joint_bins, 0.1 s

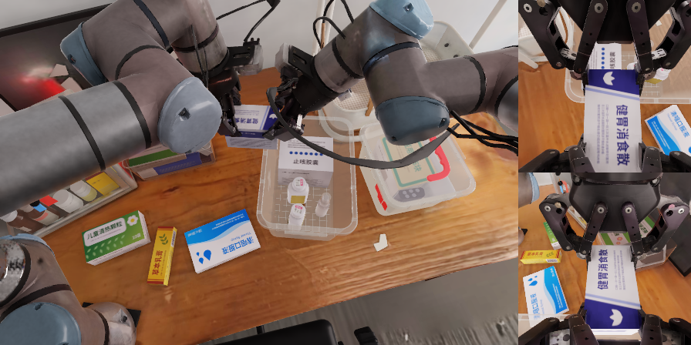R joints 108 -82 105 -125 -55 110, 444 61 234, -3 58 -81, 100 4 -1, 55. L joints 49 -91 107 -113 -98 -133, 441 131 233, 0 -18 -98, -100 -3 1, 54. Camera 74 6 747, 44 11 -89, 13 -99 -5

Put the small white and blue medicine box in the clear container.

128 128 128 128 128 128 43 128 128 128 128 128 128 42
